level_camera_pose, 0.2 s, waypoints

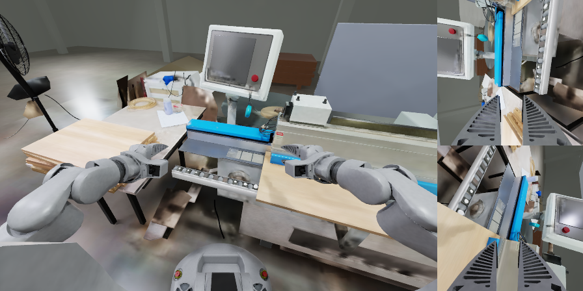R 257 421 522, -19 47 86, -9 -88 46, 44. L -204 421 520, 19 47 86, -10 88 -46, 45. Base. Camera 665, 1 59 81, 100 -1 0
R564605381481547586491412546044 L449605380519547586490588454045 B500500500

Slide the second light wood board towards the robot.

R564605381481547586491412546046 L449605380519547586490588454046 B502509511
